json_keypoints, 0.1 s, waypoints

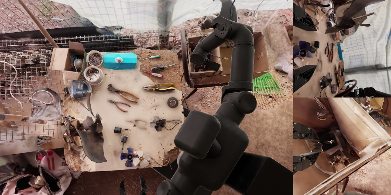R 230 -501 -55, -3 -36 -93, -15 92 -36, 32. L 159 315 198, 72 -66 -22, -70 -68 -22, 86. Camera 216 101 1418, 10 -13 -99, -80 -60 0
{"right": {"points": [233.2, -457.1, 56.9, 234.0, -524.5, -45.7, 226.1, -476.9, -64.0]}, "left": {"points": [73.2, 394.7, 223.5, 122.3, 279.1, 186.0, 196.0, 351.1, 209.2]}}

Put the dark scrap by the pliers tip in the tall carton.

{"right": {"points": [237.6, -495.1, 0.2, 234.2, -550.2, -107.6, 230.4, -519.8, -118.2]}, "left": {"points": [73.2, 394.7, 223.4, 122.4, 279.0, 186.0, 196.2, 351.3, 209.3]}}
